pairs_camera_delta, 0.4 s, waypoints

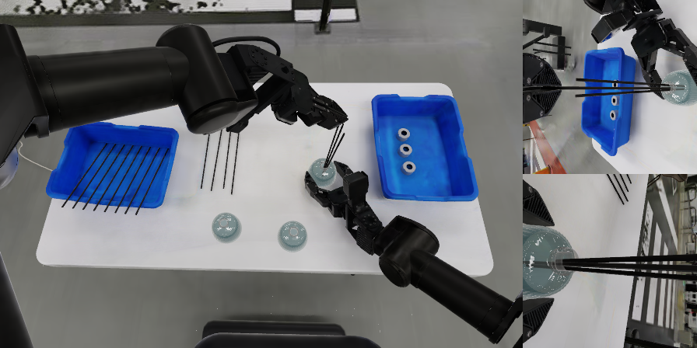R 167 -15 908, -32 -61 72, 93 -34 12, 80. L 156 -111 646, 78 18 60, -9 -92 39, 3. Camera 856, -3 -39 -92

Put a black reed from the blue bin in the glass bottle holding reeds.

R: position x=+0 y=+0 z=+0 grip=-20 | L: position x=-9 y=-1 z=+24 rotation rx=-1.4 ry=+0.5 rz=-0.8 grip=-3
